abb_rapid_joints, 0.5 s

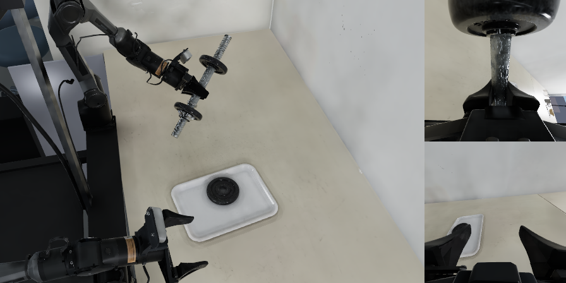R joints -1 0 1 22 22 -12, 177 -280 182, 94 9 -32, 5 -99 -14, 100. L joints 7 80 -19 58 -38 -88, 319 221 155, 76 -44 -49, 7 -69 72, 22. Camera 98 -745 994, 17 66 -73, 97 -25 0
T_ROB_R: MoveAbsJ [-0.9,0.2,1.1,22.2,21.7,-12.5], vmax, fine, tool0;
T_ROB_R: g_MoveTo 99.6;
T_ROB_L: MoveAbsJ [6.6,80.4,-19.4,57.7,-38.1,-87.9], vmax, fine, tool0;
T_ROB_L: g_MoveTo 22.2;

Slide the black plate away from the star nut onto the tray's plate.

T_ROB_R: MoveAbsJ [7.9,21.9,-9.9,25.9,15.9,-12.6], vmax, fine, tool0;
T_ROB_L: MoveAbsJ [10.1,80.9,-20.9,60.2,-48.4,-72.8], vmax, fine, tool0;
T_ROB_L: g_MoveTo 0.0;
